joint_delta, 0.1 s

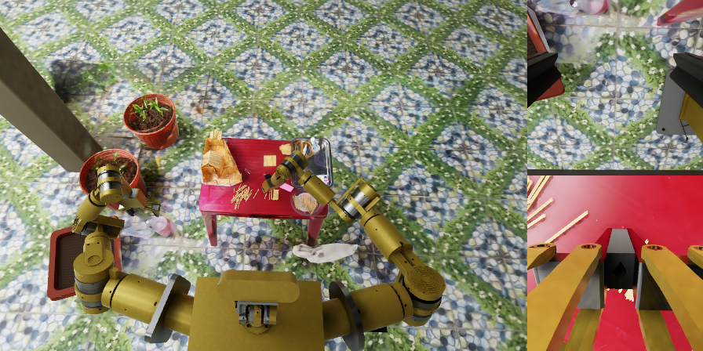R joints -26 94 45 -44 32 83 21, 533 -23 18, 25 14 -96, 47 -88 -1, 0. L joints 34 48 -63 -115 -78 136 -70, 345 495 119, 0 2 -100, 2 -100 -2, 91. Camera -87 -4 1323, 47 0 -88, 3 -100 2

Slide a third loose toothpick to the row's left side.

R503501500499501502500501
